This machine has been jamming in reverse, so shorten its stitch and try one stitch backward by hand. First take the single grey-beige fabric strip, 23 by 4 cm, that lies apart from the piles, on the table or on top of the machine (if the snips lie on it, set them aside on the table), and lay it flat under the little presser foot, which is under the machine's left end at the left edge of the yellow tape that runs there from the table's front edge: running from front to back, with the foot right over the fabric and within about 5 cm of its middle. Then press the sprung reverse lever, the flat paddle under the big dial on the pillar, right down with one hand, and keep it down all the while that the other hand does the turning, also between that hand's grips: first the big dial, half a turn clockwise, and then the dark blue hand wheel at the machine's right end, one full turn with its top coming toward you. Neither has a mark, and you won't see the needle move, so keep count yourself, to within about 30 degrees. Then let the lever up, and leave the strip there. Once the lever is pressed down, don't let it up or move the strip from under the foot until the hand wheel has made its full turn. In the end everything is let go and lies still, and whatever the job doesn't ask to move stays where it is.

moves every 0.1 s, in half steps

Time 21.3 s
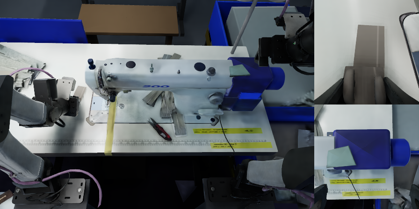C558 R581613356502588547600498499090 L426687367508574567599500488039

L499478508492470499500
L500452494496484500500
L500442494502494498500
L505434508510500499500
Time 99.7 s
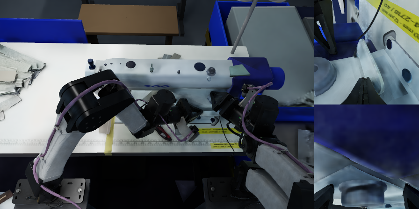C558 R557661356466540585574567498075 L546675350591530528472595491000

R479500491497492520500 L494512498
R485506489493494508500 L496514496
R491514487492494493500 L496514496
R497516488492496475500 L496512496
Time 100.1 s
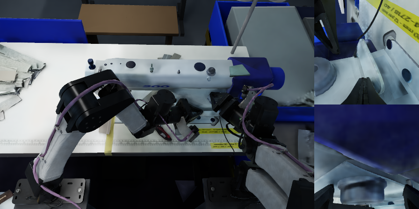C558 R557662355466541585571570495075 L546675350591530528472595491000

R499514490493496459500 L494512498
R498504494495496450500 L494512498
R504498498496498444500 L496512496
R508498499496500442500 L496512496
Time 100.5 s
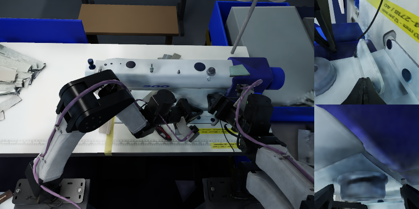C558 R556662355474547584585553497075 L546675350591530528472595491000

R510502497496500440500 L496512496
R512502495496500438500 L494512498
R512498497496502438500 L494512498
R514492499498502438500 L496512498
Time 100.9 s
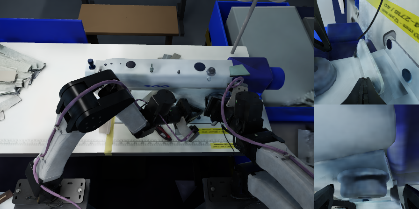C558 R555663354487553584596527498075 L546675350591530528472595491000

R514490499500502438500 L496514496
R516490499500502438500 L496512496
R514492499498502438500 L496512496
R514492501498504438500 L494512498
